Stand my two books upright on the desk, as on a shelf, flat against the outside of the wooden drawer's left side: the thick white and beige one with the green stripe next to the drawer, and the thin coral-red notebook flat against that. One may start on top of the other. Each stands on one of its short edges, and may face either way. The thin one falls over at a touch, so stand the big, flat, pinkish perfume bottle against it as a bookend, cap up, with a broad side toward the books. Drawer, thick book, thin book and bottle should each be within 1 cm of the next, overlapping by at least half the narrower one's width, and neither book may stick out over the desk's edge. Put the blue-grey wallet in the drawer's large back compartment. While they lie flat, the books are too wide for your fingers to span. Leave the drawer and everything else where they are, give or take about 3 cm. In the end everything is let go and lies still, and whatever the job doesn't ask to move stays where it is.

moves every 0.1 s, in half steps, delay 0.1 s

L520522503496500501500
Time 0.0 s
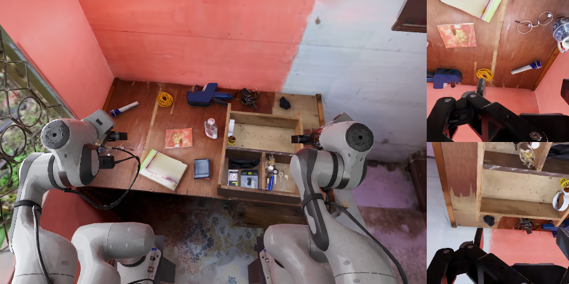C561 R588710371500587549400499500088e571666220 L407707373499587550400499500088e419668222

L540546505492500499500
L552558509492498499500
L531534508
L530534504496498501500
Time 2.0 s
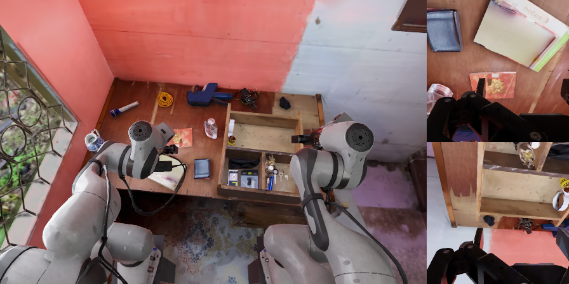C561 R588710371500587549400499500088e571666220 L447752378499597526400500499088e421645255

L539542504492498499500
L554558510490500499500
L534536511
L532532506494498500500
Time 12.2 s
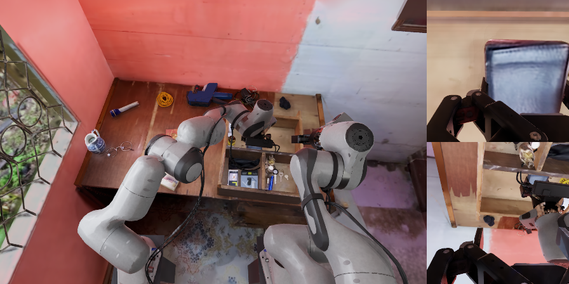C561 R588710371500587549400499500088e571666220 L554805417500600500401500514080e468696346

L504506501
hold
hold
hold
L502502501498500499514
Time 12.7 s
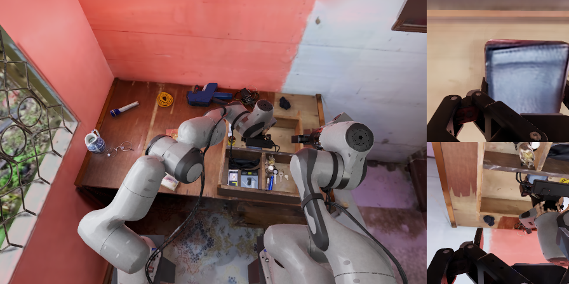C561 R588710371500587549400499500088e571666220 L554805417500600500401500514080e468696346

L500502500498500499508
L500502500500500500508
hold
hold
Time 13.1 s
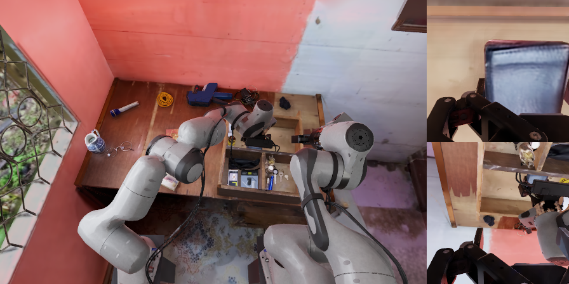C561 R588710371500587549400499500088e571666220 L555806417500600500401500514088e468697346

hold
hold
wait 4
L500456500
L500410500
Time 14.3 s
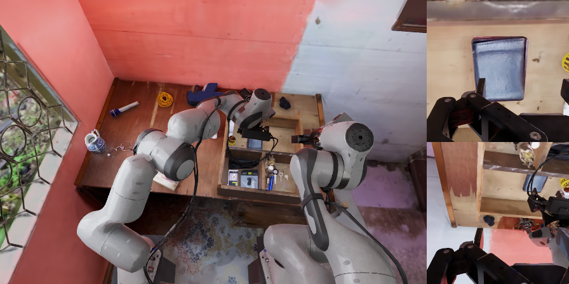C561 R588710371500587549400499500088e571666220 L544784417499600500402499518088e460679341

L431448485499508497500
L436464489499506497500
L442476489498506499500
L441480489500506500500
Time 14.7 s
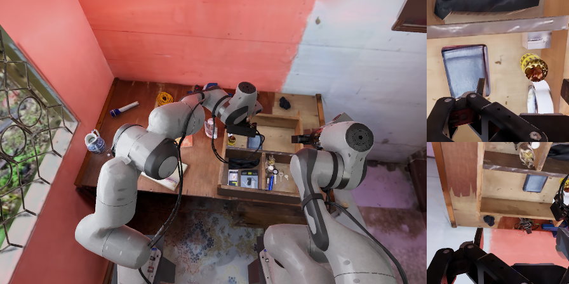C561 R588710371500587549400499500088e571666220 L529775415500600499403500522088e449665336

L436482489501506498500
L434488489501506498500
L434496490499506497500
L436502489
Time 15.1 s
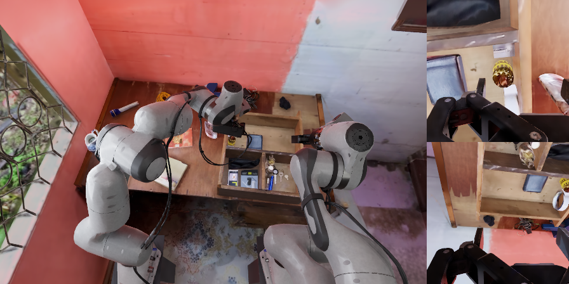C561 R588710371500587549400499500088e571666220 L515772413499600500403499526088e442658331

L435506491501506498500
L435510491501508498500
L438514490501506498500
L437518492501506498500
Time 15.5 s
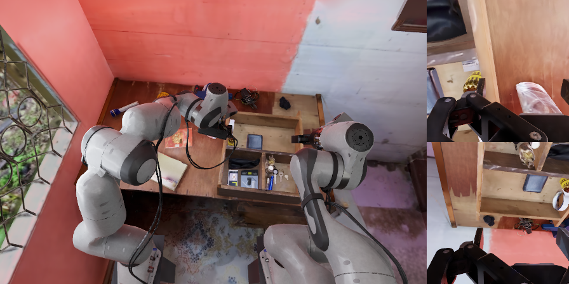C561 R588710371500587549400499500088e571666220 L500774411500600500405500530088e437653327

L439522492
L439522492500506500500
L439526492501506498500
L441526495501506498500
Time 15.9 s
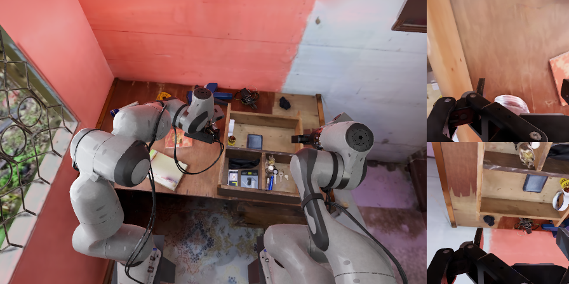C561 R588710371500587549400499500088e571666220 L487779410499600500406500533088e433651324

L439528492501506498500
L443528494500506500500
L443530494501506498500
L442530496501506498500
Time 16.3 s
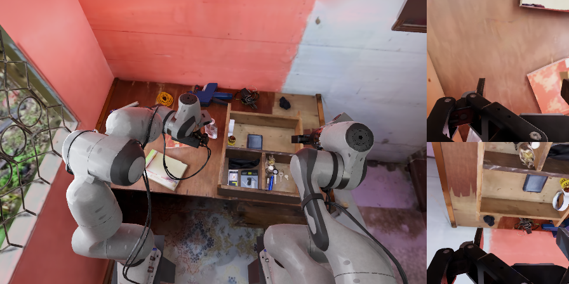C561 R588710371500587549400499500088e571666220 L474786408500600500407500537088e430650324

L441532495501506498500
L443530494500506500500
L443530494500506500500
L446528497
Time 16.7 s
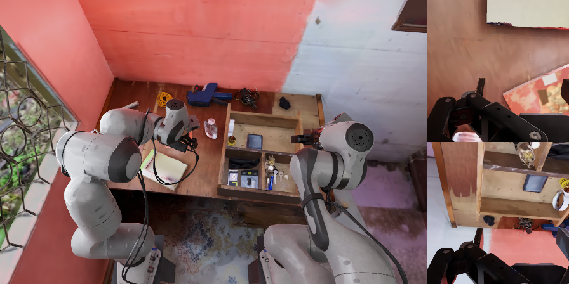C561 R588710371500587549400499500088e571666220 L460792406500600499409500540088e427650324

L468520500501504498500
L477516501
L477512501500504500500
L470514501
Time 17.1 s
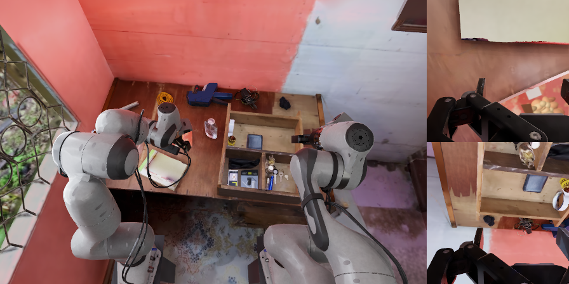C561 R588710371500587549400499500088e571666220 L453796405500600499409500542088e425650325

L478512501
L487510500501504498500
L489508503
L489508503
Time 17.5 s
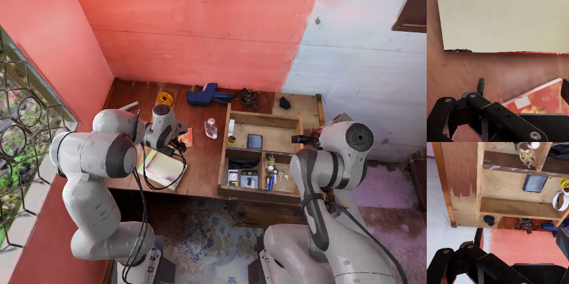C561 R588710371500587549400499500088e571666220 L448797405500600499410500544088e423651326

L491508501
L491508501
L489508503
L495504503
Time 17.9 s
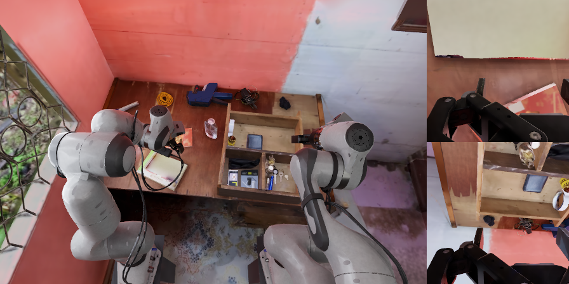C561 R588710371500587549400499500088e571666220 L446799405500600499410501543088e422651326

L501502504
L505500504
L503500503
L503500503
L503500503
L503502503
hold
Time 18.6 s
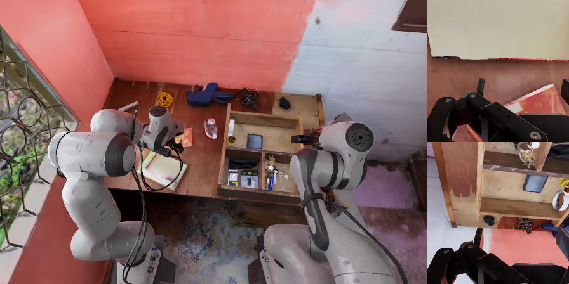C561 R588710371500587549400499500088e571666220 L446799405500600499410501544088e422651326

hold
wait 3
R497504501498500499500e503496503
R491518501493498496500e511488510
R480536502484496491500e524476523
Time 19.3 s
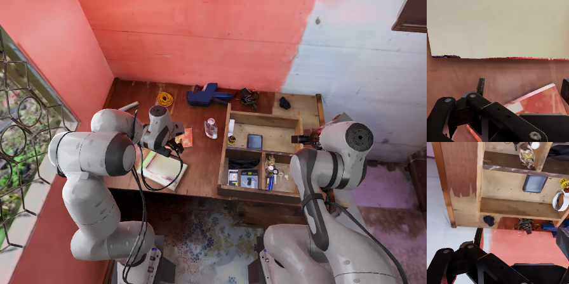C561 R587712370500588547400501500088e573665222 L446799405501600499410501544088e422651327

R470550503477494486500e535462539
R465560503473492480500e542452552
R462566500469490473500e543446567
R460572499470488465500e542442582
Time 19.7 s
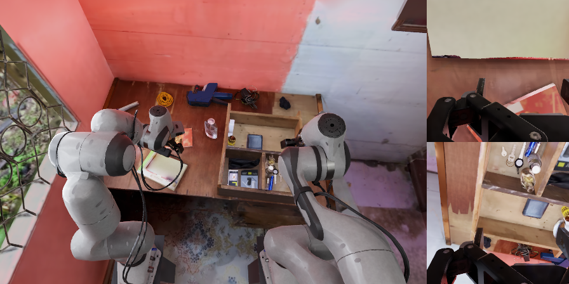C561 R580725370511595529401514491088e579657232 L446799405501600499410501544088e422651327

R458570499470486456500e536442594
R458566501475484449500e525444608
R454558506483480444500e511448618
R447550512493474439500e493454622
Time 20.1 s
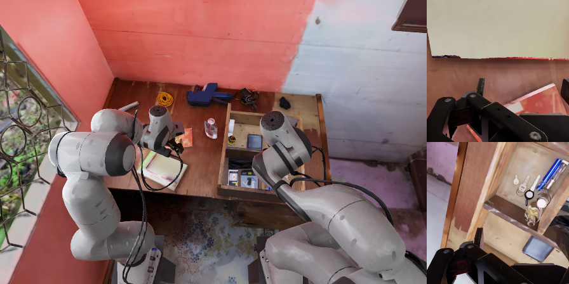C561 R571740370543589515415546472088e583646253 L446799405501600499410501544088e422651327

R439542520502468437500e473464624
R423534529513462437500e450472625
R400526534524456441500e427482617
R376524530532448448500e409494601
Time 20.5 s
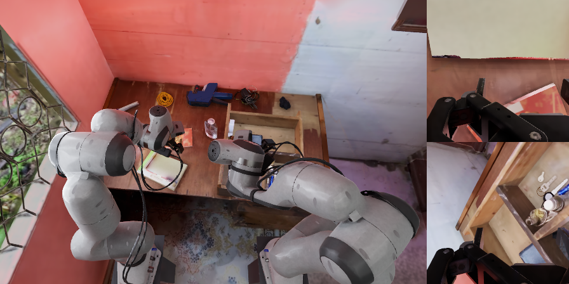C561 R554748374571559539456580458088e574640276 L446799405501600499410501544088e422651327

R351522522537440458500e395508581
R331526507540434467500e385518561
R313532484542430476500e379528542
R303542458539426485500e376538524
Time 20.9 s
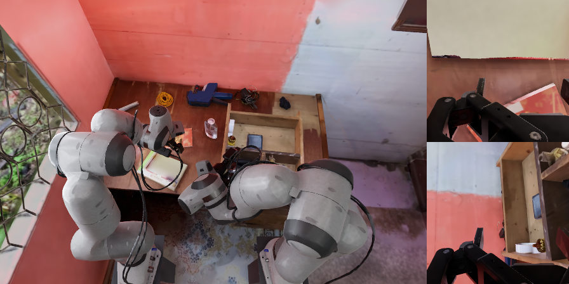C561 R518754375551525583497596473088e552643289 L446799405501600499410501544088e422651327

R304548430534424494500e380546500
R316554407527426503500e392548481
R336558390519430506500e404552472
R357562378514434509500e415554465
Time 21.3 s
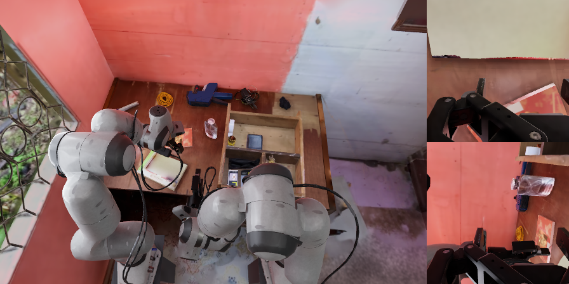C561 R478765355497506600507600495088e530652288 L446799405501600499410501544088e422651327

R384560375509442509500e429550461
R410554384504450508500e442546464
R435544404500460506500e460536470
R456532430500472506500e474526477
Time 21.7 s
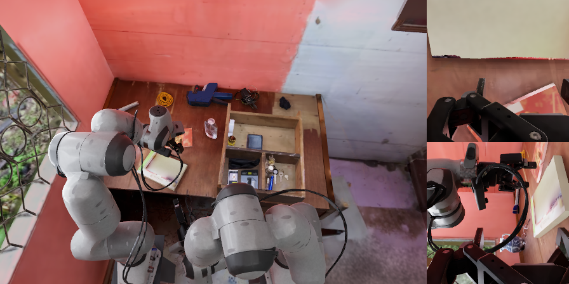C561 R457777329459501591502600500088e517661281 L446799405501600499410501544088e422651327

R477520461501484504500e482518485
R490508486e491510495
hold
R499498504
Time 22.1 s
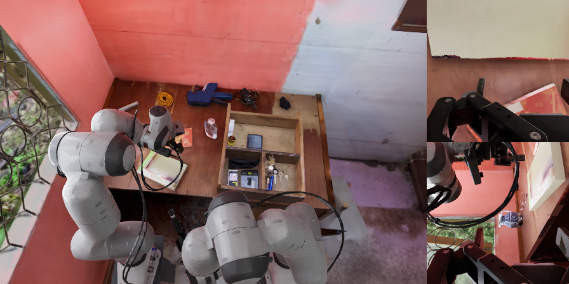C561 R455779324453500588500600500088e514664278 L446799405501600499410501544088e422651327

hold
hold
R495528509500500500475 L498514499500502500500
R491556520500500500475 L498528499
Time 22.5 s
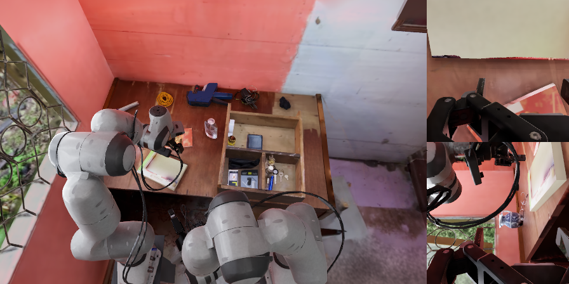C561 R454781324453500588500600500085e512666279 L446800405500600499410501544088e422652328

R487570527500502500478 L498536499
R484564524502502501481 L497522497
R483560520500500500490 L496508492
R487562521500498500493 L495504490
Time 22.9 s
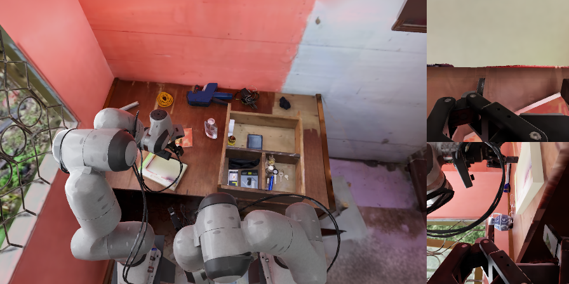C561 R452795329453501588501600500056e505676280 L445805404501600499411501545088e422654331

R493536515 L491502482
R494508504 L489500477
R497494497 L479498457502502501500
L470498439
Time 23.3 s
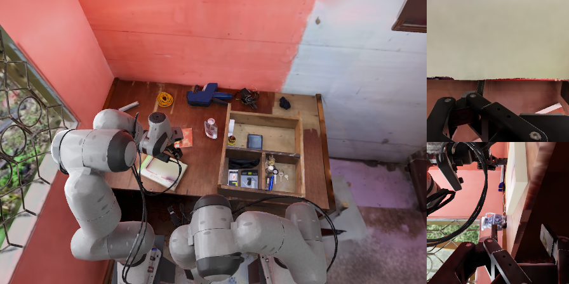C561 R450799331452501588501600500055e501681281 L443806400500600499411501545088e421652329

L460498430500498500500
L460496436500492500500
L461496445500484500500
L461496445500478500500
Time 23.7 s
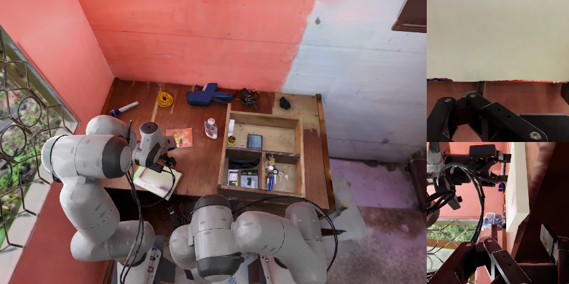C561 R451800331453501588501600500055e501681281 L435806387500600499408500539088e420649323

L475496462500488500500
L491496482
L504470501
L504440508
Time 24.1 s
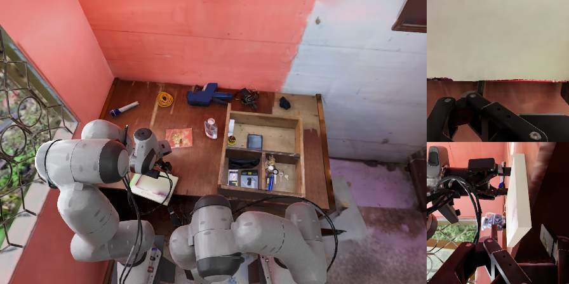C561 R451800331453501588501600500055e501681281 L432805383500600500406500534088e420646317

L501438504
L508474526500494500500
L516508554501490498500
L520512574498488499500
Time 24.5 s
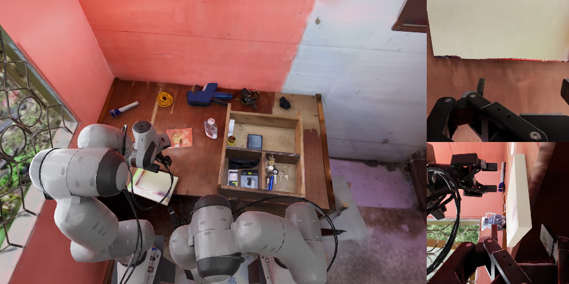C561 R451799331453501588501600500055e501681281 L434797389500600501405500530088e422644312

L509502543497494501500
L511498537499494502500
L513500549500488500500
L518504571500488500500
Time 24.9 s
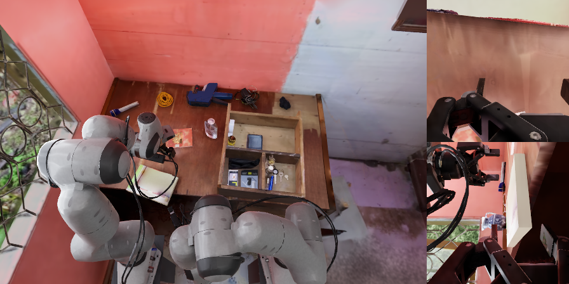C561 R451799331453501588501600500055e501681281 L437797400500600501403500523088e421648321

L509506543498494499500
L509502537498494499500
L513500549500490500500
L520502572500488500500
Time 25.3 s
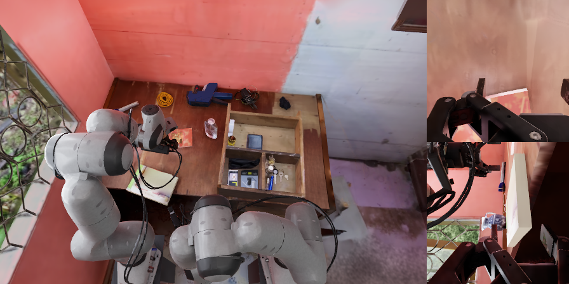C561 R451799331453501588501600500055e501681281 L439798411501600501401501517088e421652328

L513506542497492501500
L508502539497492501500
L512498553500490500500
L520504572500490500500
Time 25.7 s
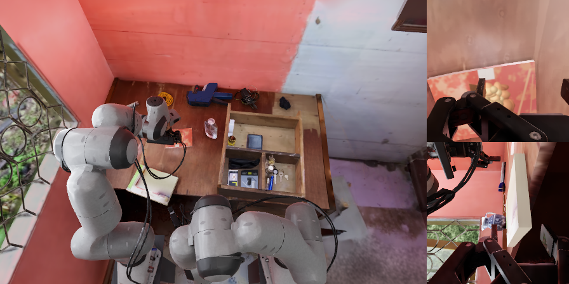C561 R451799331453501588501600500055e501681281 L442798422500600501401500510088e422657334

L511506542498494499500
L510502539497492501500
L513498551500488500500
L520502568498490499500
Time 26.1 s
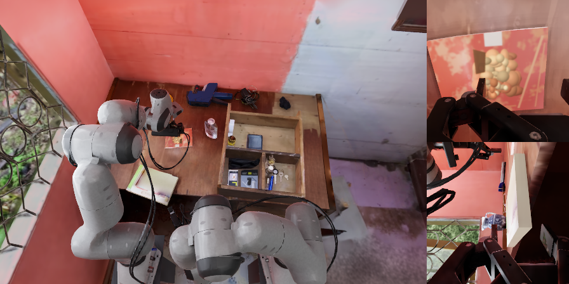C561 R451799331453501588501600500055e501681281 L445799433500600501400500503088e423662341

L513506542498494499500
L506500532498494499500
L508496528500494500500
L511498531500494500500
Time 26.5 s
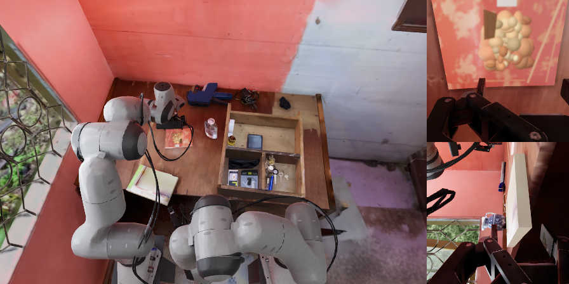C561 R451799331453501588501600500055e501681281 L447800441500600500400500498088e425667346

L510502527
L506500519498496499500
L503498516
L504498514
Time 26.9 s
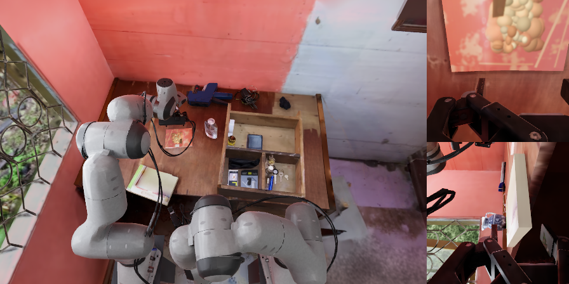C561 R451799331453501588501600500055e501681281 L449801446500600500400500495088e426671348

L506498513500498500500
L506500513
L504500512498496499500
L502498507
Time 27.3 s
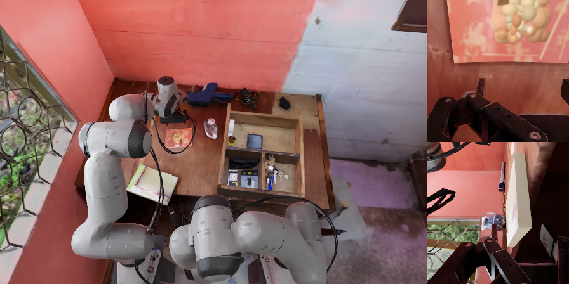C561 R451799331453501588501600500055e501681281 L450801448500600500400500494088e426672349

hold
hold
hold
hold
hold
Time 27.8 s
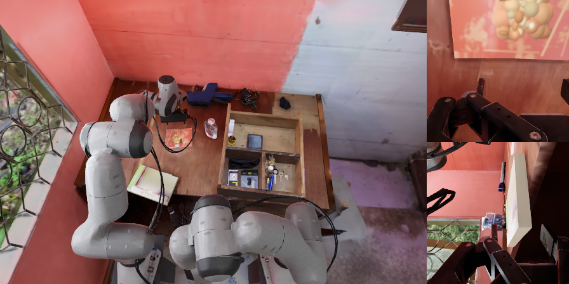C561 R451799331453501588501600500055e501681281 L450801449500600500400500493088e427673350

hold
hold
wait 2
R488512523500502500500
R474526546
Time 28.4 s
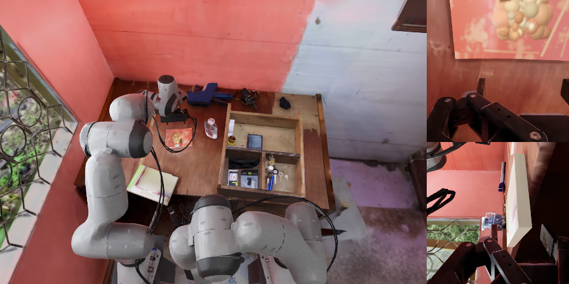C561 R450800332453500588501600500055e501682282 L450800449500600499400500493088e427673350

R478526541
R478514541
R475500542
R472502546
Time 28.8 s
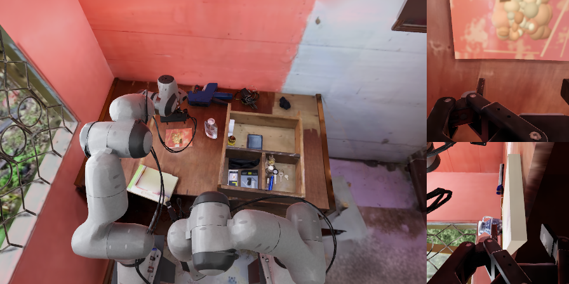C561 R445803342454500589500600500055e500685285 L450800449500600499400500493088e427673350

R483506532
R491504514
R494502504500500500460
R497502503500500500460
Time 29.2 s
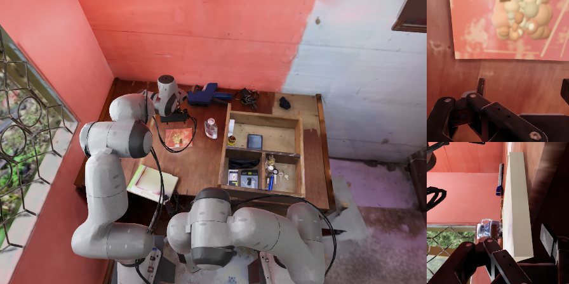C561 R443803346454500589500600500053e499686288 L450800449500600499400500493088e426673350

R500502500500500500460
R500502500500500500460
R500500500500500500466
R500500500500500500475
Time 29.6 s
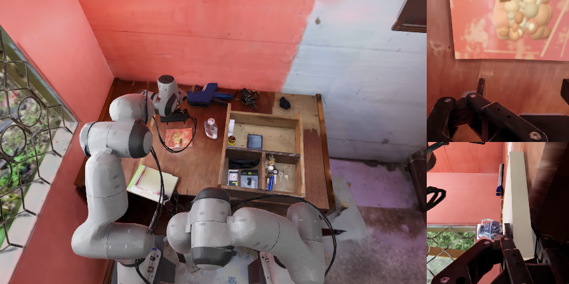C561 R443803346454500589501600500020e500686288 L450800449500600499400500493088e426673350

R500500500500500500480
R500502500500500500480
R500500500500500500480
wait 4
R500460500
R500420500
R502430501
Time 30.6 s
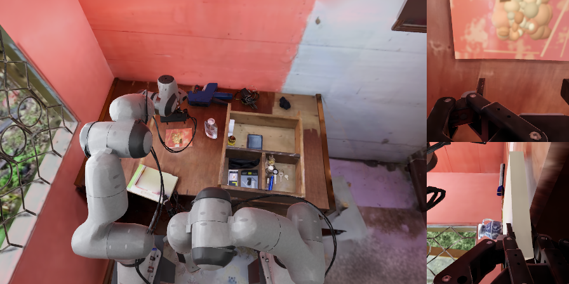C561 R442796346454500589500600500020e501683287 L450800449500600499400500493088e426673350

R504476501
R503512503
R497502501
R496492499
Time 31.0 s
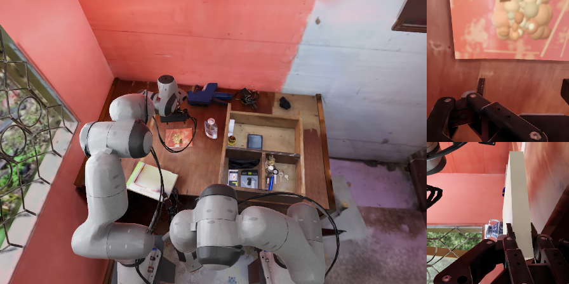C561 R443794347454500589500600500020e504678287 L450800449500600499400500493088e426673350

R500494500
hold
hold
hold
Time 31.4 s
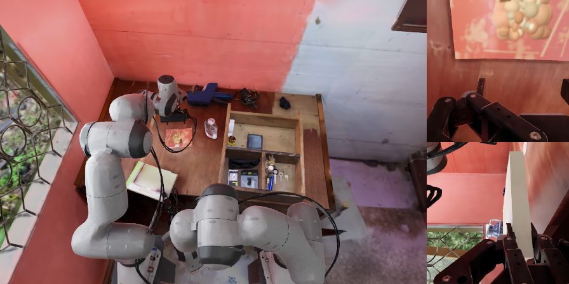C561 R443793347454501589501600500020e505675288 L450800449500600499400500493088e426673350

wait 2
R510480520497498484490
R520458540492496468490
R528442554487496462490
R530442550489496463490
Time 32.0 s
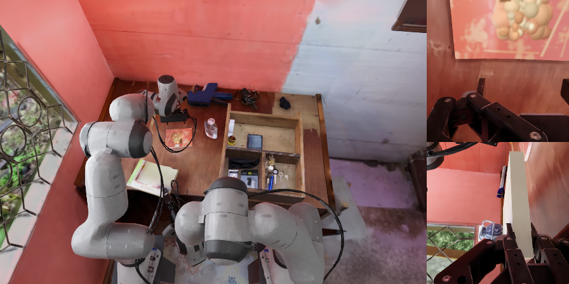C561 R446786354454513588519598496020e514666290 L450800449500600499400500493088e426673350

R530454535489496465490
R533452534489496465490
R537446534489494463490
R542448533489494463490
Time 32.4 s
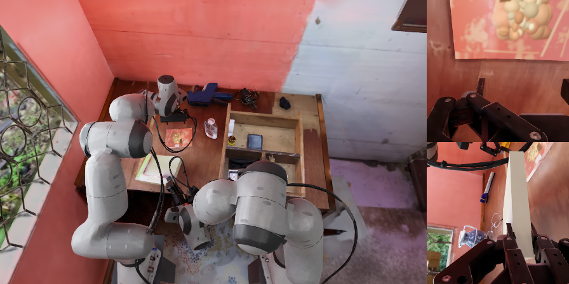C561 R453775362457531585545589490020e534651293 L450800449500600499400500493088e426673350

R546452528489496463490
R546450526489498463490
R548452520489498463490
R551452519489496465490
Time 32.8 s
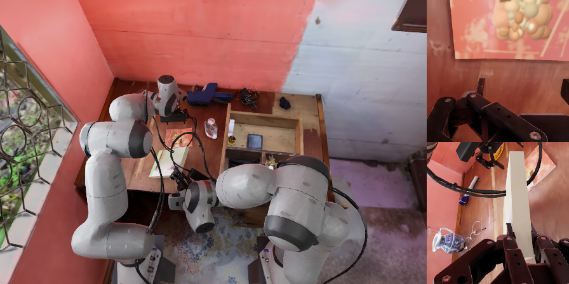C561 R463765368466548581568572486020e552643292 L450800449500600499400500493088e426673350

R557456519489496465490
R559460518489496463490
R560466516489496463490
R559470511489498465490
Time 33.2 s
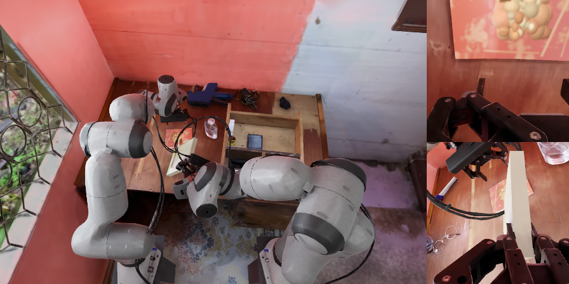C561 R476756372478561576586550485020e566640289 L450800449500600499400500493088e426673350

R538480506492498480490
R538486506492498480490
R552490513491496472490
R544490513492500478490
